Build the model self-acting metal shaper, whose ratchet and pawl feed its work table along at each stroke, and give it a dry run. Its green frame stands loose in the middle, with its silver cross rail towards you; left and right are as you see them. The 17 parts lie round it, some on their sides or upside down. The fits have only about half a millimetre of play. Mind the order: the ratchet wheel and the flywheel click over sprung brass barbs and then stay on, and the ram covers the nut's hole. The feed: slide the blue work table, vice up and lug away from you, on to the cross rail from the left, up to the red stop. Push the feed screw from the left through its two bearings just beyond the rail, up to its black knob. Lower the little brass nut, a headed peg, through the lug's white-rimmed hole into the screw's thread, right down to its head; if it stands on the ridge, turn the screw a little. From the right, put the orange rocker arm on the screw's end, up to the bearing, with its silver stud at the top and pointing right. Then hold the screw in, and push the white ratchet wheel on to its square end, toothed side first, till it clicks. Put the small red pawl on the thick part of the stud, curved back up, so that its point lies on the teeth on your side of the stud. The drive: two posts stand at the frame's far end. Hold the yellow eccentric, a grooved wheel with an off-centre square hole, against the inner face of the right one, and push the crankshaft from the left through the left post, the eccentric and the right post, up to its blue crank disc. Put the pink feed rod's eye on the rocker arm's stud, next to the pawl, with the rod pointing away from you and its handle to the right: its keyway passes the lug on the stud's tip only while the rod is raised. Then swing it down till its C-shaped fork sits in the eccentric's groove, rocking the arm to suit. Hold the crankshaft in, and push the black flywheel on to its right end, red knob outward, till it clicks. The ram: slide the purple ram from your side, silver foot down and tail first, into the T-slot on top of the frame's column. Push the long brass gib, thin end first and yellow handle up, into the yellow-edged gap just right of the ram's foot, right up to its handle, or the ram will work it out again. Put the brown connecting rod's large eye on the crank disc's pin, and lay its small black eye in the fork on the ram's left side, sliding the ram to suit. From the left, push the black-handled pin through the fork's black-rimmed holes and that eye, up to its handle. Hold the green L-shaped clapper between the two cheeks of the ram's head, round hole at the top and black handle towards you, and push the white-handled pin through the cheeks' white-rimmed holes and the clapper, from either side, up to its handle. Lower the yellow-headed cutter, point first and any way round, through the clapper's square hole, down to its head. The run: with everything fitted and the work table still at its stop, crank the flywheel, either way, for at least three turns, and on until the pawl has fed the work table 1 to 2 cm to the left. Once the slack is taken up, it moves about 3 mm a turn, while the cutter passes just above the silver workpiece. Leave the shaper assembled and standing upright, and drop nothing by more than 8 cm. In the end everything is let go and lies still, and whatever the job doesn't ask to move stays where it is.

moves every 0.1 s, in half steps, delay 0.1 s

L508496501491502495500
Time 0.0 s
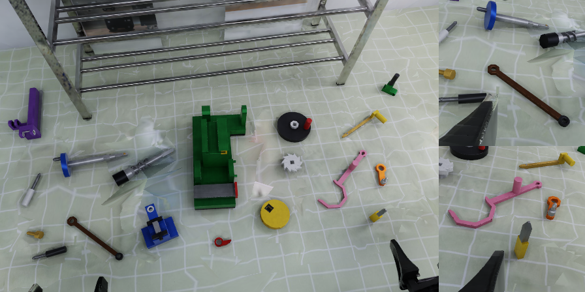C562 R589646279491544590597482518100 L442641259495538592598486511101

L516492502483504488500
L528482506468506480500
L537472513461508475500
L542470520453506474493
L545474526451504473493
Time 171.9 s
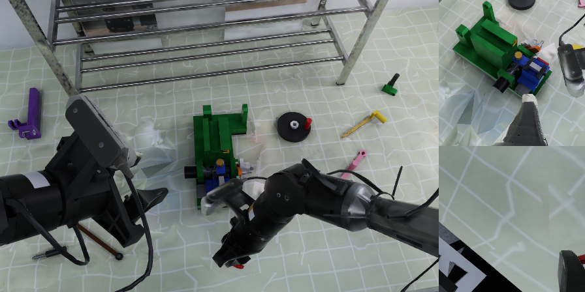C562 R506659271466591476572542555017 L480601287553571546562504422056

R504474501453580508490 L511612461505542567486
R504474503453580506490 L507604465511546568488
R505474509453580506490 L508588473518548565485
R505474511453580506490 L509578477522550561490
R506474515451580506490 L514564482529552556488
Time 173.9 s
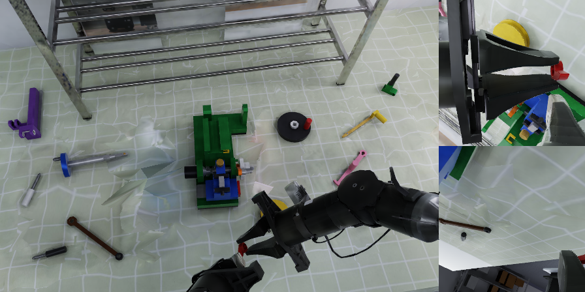C562 R511652275430569483555536425017 L508640267532575557422556471023

R496496499 L497504504
R498496500 L497504504
L498502502
hold
hold
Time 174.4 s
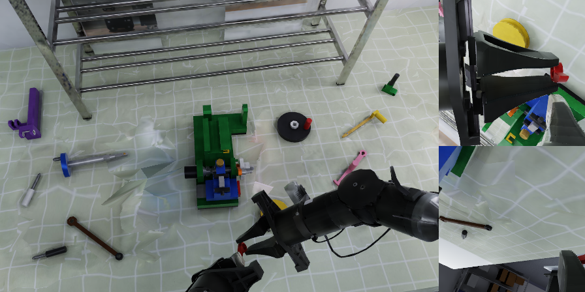C562 R511652275430569482554536425017 L508640268532575558422556471023

hold
L505514509
L510524515
L512528520498498500500
L512522516
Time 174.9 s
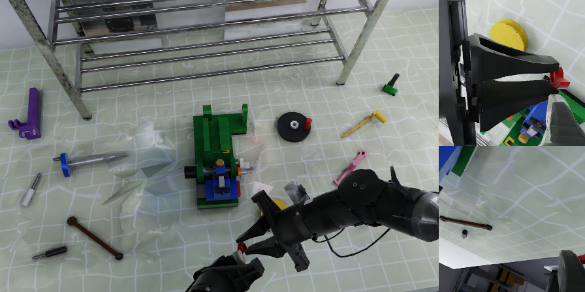C562 R511652275430569482554537425017 L508643269531575558422555471023

L510516513
L510512513
L510508513
L510508513
L509504511
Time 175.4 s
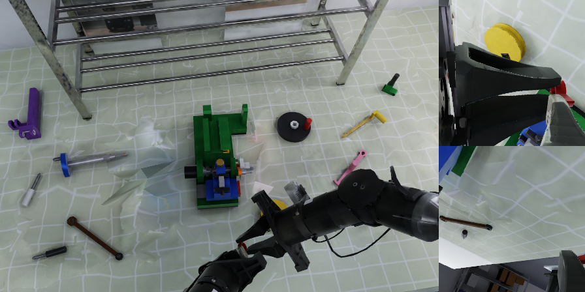C562 R511652275430569483554537425017 L510648271531576557422554469023

L509500511
L509500511
L509498509
L507494507
L507492505
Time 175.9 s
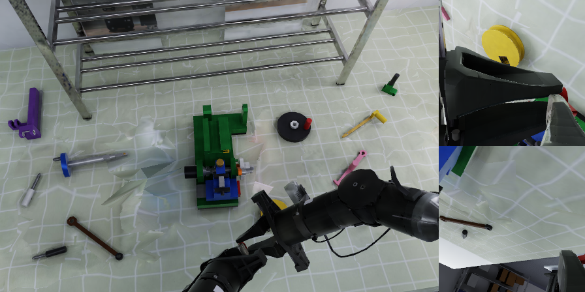C562 R511652275430569483554537425017 L510650273531576557422554469023

L507490505
L507490505
L507490505
L505492505
L504496503
hold
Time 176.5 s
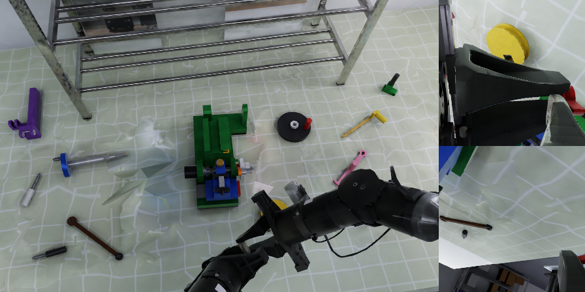C562 R511652275430569483554537425017 L511649273531576557422555470023

hold
hold
L500500500500500500477
L500500500500500500477
L500500500500500500491
L498500500500500500494
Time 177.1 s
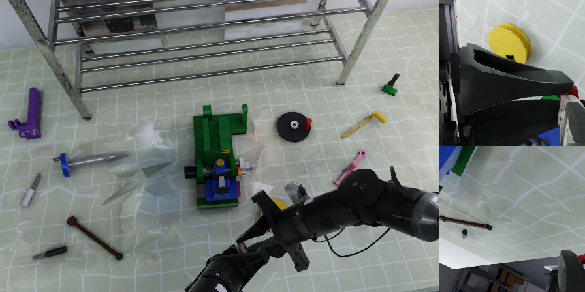C562 R511652275430569482554537425017 L511648273532576557422555470007

L498500500500500500494
L498500500500500500494
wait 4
R500500500500500500514
R500500500500500500511
R500500500500500500507
hold
hold
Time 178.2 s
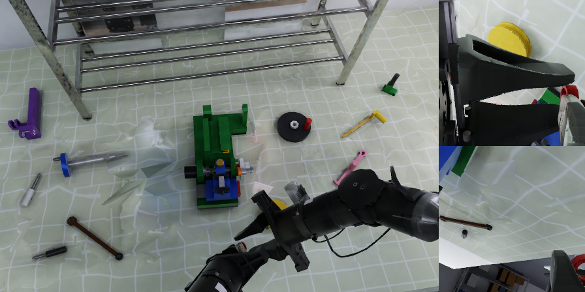C562 R511652275430569483554537425027 L511649274531576557423555470007

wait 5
R510490503
R519478507
R535468509
R547464510
R535476507
R520490503
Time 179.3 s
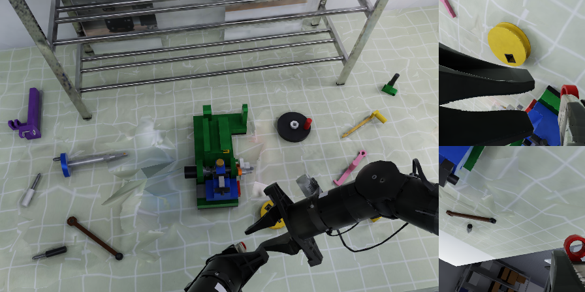C562 R516646277429568483554537424027 L511648274531576557423555470007

R506498499
hold
hold
hold
hold
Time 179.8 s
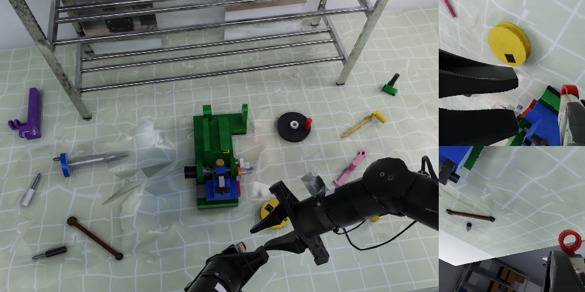C562 R517645277429568482554537425027 L511648274531576557423555470007

R519484507502498500500
R535466513
R551446529524486505506
R557436540543474510506
R549442545563464510511
R539452543571460511508
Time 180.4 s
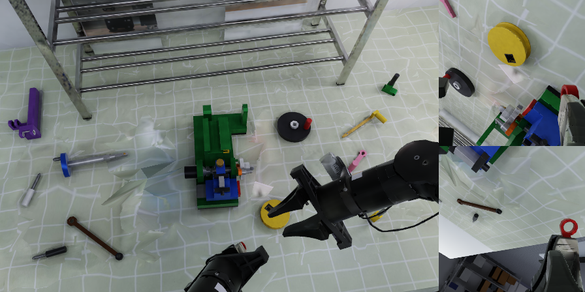C562 R525636282428568487558549435034 L511648274531576557423555470007

R531458544576458508511
R529460544576458508508
R529460544578458504511
R529460542578458502508
R529460542579460500510
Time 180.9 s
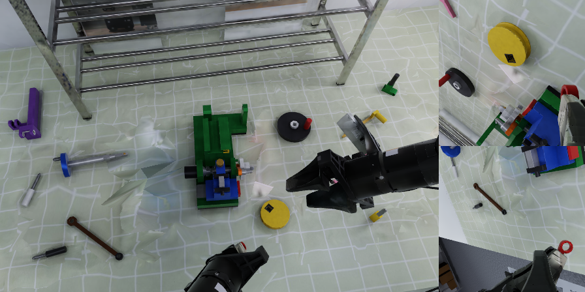C562 R532627291426567501566573486052 L511648274531576557423555470007

R531458540579462496507
R531458540579462494500
R531456538580462492500
R534456537580462488500 L511492522505502507494
R534454535580464488500 L521486543510502513494
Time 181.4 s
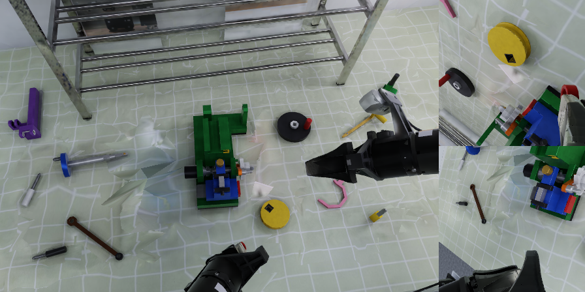C562 R540619299426565517565563543060 L511648274532576557422555470007

R534452535579464484500 L538476580516504528494
R534452533579466482500 L545474605521504539494
R532454530575468482500 L544480613518506547494
R533458526571470479500 L538488610514506550494
R523466521557476483500 L531500601507508553494
